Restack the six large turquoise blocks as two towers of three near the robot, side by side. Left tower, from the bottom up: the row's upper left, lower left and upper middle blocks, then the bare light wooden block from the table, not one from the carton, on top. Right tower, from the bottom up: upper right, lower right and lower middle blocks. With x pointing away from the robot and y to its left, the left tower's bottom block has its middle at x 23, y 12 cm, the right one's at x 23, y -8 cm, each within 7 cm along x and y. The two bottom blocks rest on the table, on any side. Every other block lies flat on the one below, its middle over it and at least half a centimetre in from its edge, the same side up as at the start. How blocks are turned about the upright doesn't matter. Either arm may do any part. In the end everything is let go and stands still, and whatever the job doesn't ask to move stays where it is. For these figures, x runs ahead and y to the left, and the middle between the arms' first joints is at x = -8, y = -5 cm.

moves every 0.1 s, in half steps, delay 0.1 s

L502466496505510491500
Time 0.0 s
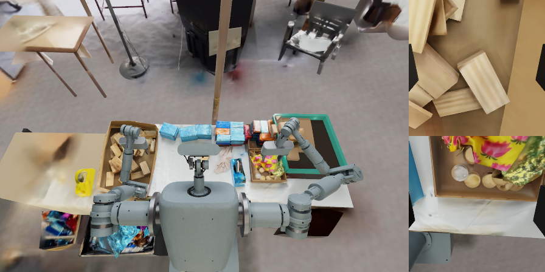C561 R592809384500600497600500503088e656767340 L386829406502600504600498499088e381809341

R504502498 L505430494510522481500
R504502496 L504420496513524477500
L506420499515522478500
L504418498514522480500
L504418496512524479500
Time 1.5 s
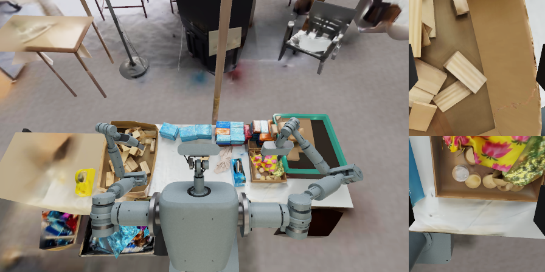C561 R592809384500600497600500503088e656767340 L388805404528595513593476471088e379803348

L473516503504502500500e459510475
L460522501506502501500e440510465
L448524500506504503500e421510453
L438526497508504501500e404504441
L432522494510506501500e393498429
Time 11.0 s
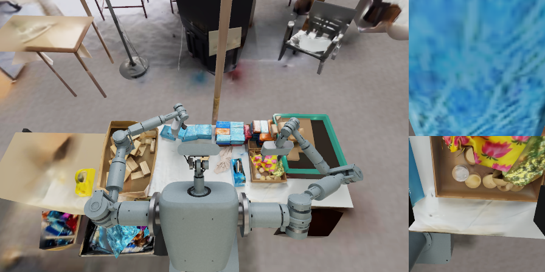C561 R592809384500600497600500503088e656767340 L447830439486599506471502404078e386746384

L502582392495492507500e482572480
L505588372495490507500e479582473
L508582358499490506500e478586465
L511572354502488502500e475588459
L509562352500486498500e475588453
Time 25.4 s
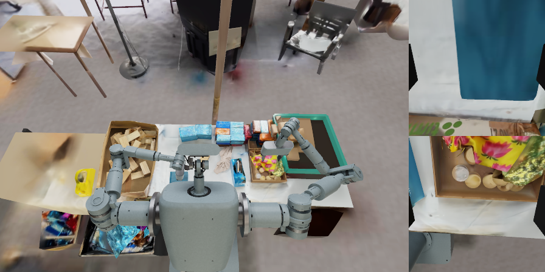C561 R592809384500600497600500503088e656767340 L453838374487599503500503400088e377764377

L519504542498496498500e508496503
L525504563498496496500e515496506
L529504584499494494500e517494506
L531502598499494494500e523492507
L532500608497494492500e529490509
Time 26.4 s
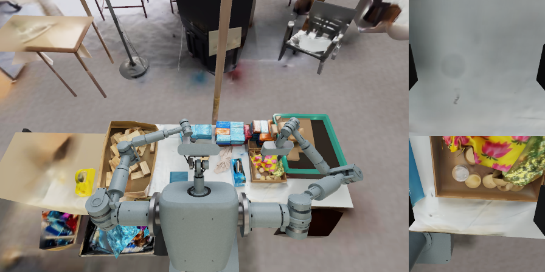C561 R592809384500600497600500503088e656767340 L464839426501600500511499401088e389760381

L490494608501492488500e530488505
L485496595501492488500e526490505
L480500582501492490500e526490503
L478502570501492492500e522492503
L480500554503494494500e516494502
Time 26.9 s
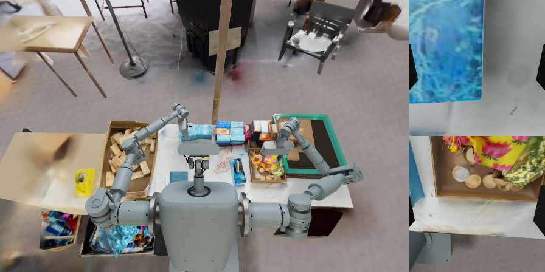C561 R592809384500600497600500503088e656767340 L459839452512599501518499402088e395758382

L484500536e510496501
L490502521500498498500e506496501
L497500506e498500500
hold
hold
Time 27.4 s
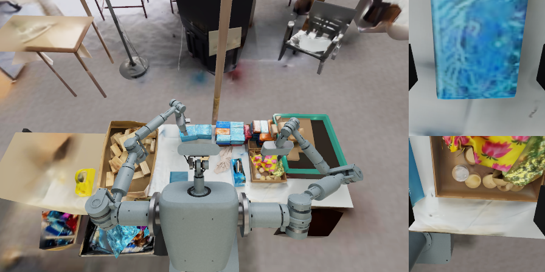C561 R592809384500600497600500503088e656767340 L458839456514599502519500402088e398757382

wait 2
L504512500500502500500
L510522501
L512524501500502498500
L510524499500504498500
L506526499
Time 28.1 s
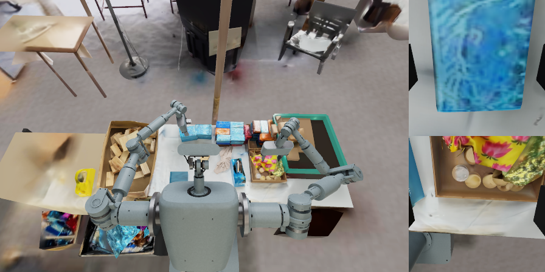C561 R592809384500600497600500503088e656767340 L460844456514599502517500401088e401758381

L504528500
L504528500
L504528498
L504528498
L504528498
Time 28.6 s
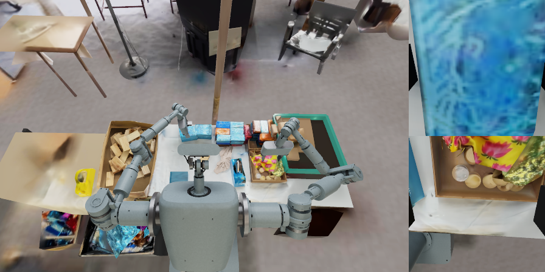C561 R592809384500600497600500503088e656767340 L460850457514599502516500401088e405760380

L504520498
L502510498500500500495
L500502500500500500495
L500500500500500500491
L500500500500500500491
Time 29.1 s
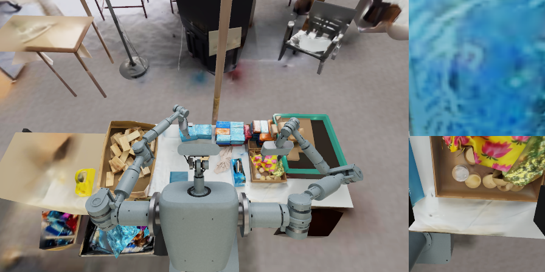C561 R592809384500600497600500503088e656767340 L461853456514599502517500401081e407761380

L500500500500500500491
L500500500500500500491
L500500500500500500491
L500500500500500500495
L500500500500500500495
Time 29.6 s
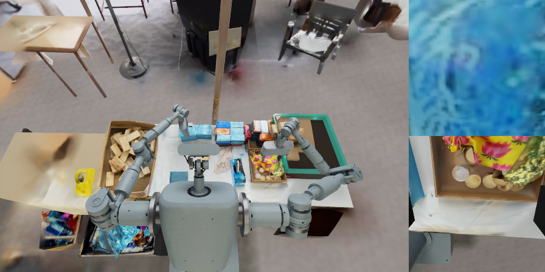C561 R592809384500600497600500503088e656767340 L461853456514599502517500401075e406761380

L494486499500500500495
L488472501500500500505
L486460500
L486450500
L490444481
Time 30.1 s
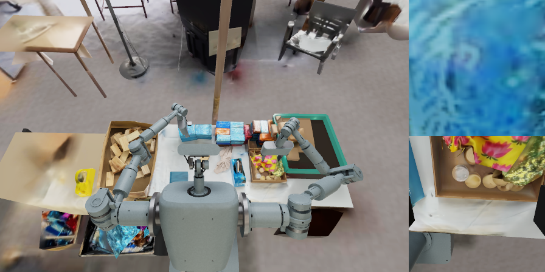C561 R592809384500600497600500503088e656767340 L459844455515599502516500401073e397760381

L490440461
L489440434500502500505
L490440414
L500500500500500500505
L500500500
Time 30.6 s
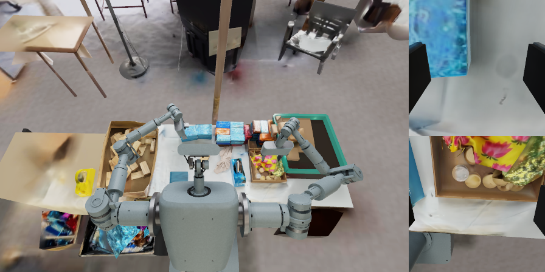C561 R592809384500600497600500503088e656767340 L457834444514599502516499401066e383759381

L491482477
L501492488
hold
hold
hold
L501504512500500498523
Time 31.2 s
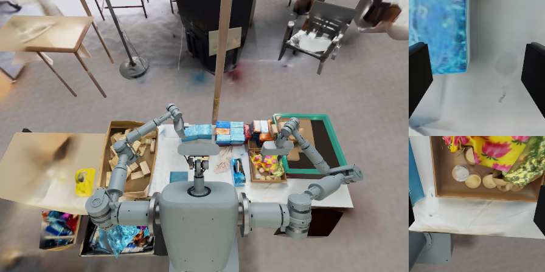C561 R592809384500600497600500503088e656767340 L457832442514599502517499401065e383760381

L502508520500498496523
L504508521501498494508
L504508521
L502508516500500496500
L502508514
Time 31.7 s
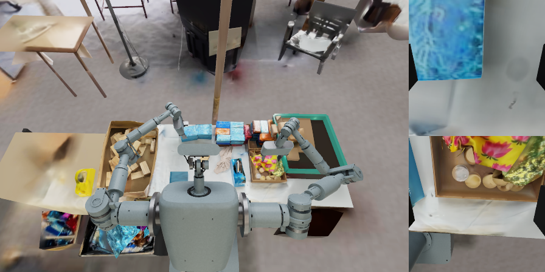C561 R592809384500600497600500503088e656767340 L457834448518598503517499402089e384760381

L501506512502500498500
L501504510502498496500
L501506510
L501504510
L499504510500500498500
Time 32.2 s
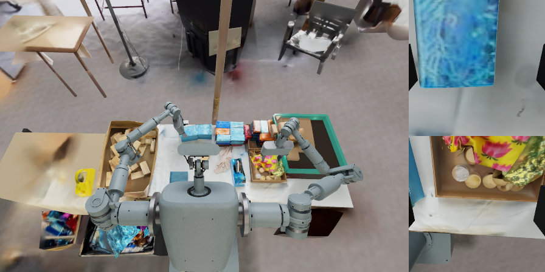C561 R592809384500600497600500503088e656767340 L457836450520598504518500402089e385760380

L501504508
L501504508500500498500
L501502508
L501502506500500498500
L502502504
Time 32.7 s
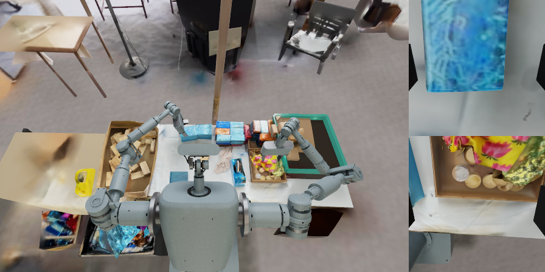C561 R592809384500600497600500503088e656767340 L457837453522597504518500402089e387760381

L502504504
L502502504500500498500
L500500504
L500502504
L502502504
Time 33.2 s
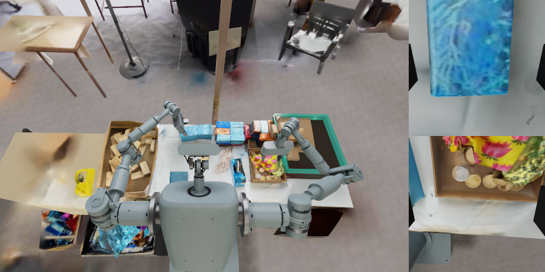C561 R592809384500600497600500503088e656767340 L457837454523597504518500402089e387760381

L502502504
L502502504500500498500
L500502504
L500502504
L502502504
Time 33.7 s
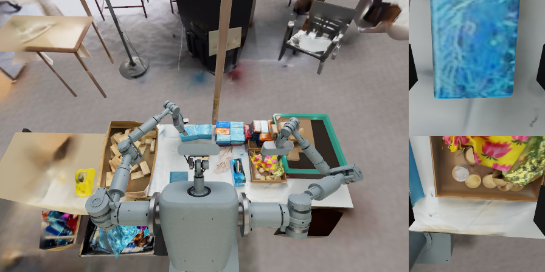C561 R592809384500600497600500503088e656767340 L457838455524597504518500402089e388760381

L502502502500500498500
L500502502
hold
hold
hold
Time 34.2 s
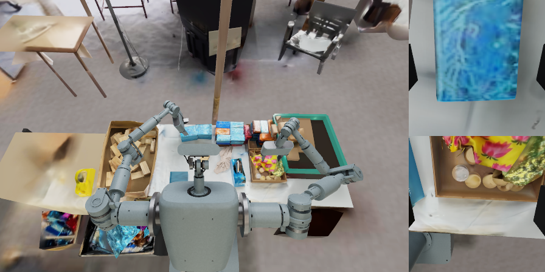C561 R592809384500600497600500503088e656767340 L458838456525597505518500402089e389761381

hold
L506510501
L510522501
L510526501
L508526501500502500500
L508526499
L508526499
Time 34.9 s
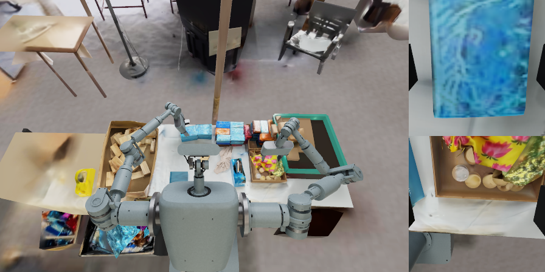C561 R592809384500600497600500503088e656767340 L460844456525597505517500402089e392762380

L508528501
L508528501
L508526499
L508526499
L506526499
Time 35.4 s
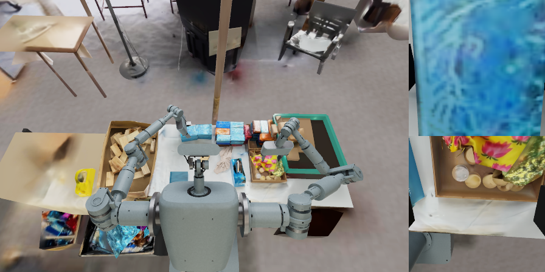C561 R592809384500600497600500503088e656767340 L462851457525597505517500402089e396764379

L504514498500500500494
L502504500500500500494
L500500500500500500487
L500500500500500500487
L500500500500500500487
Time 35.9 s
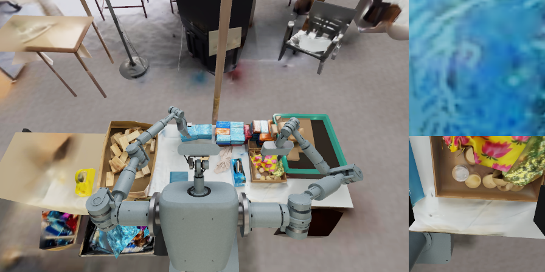C561 R592809384500600497600500503088e656767340 L463853457525597505517500401075e398765379

L500500500500500500488
L500500500500500500489
L500500500500500500494
L500500500500500500494
L494486499500500500494
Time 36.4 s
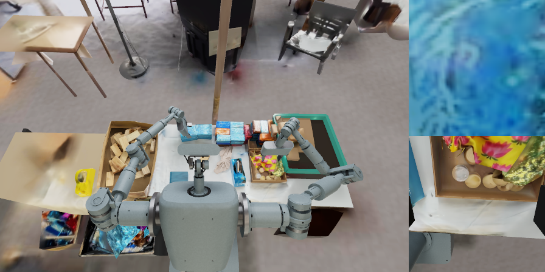C561 R592809384500600497600500503088e656767340 L463853457525597505517500402075e397765379

L488472501500500500504
L486460500
L486450502
L488444483
L491440459
